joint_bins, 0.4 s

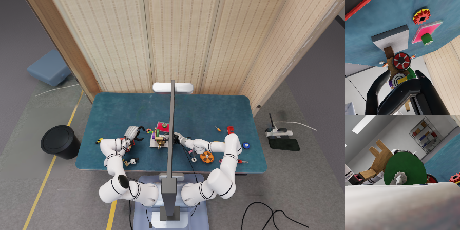R joints 56 -91 28 -90 5 26 5, 406 40 133, 20 97 17, 73 -3 -68, 96, tips -32 70 142, -40 153 147, -35 73 84, -48 74 69, -61 80 56. L joints -67 -98 46 -77 33 99 330, 437 197 125, 7 -89 -45, 94 -10 34, 48, tips 30 86 122, 52 129 139, 44 73 82, 57 75 69, 70 80 55. Camera -156 -2 1303, 54 -1 -84, -1 -100 1

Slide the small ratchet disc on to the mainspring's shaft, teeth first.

99 144 127 119 110 112 125 249 128 128 128 128 128 128 128 128 128 128 128 128 128 128 128 96 123 120 113 94 98 168 137 128 128 128 128 128 128 128 128 128 128 128 128 128 128 128
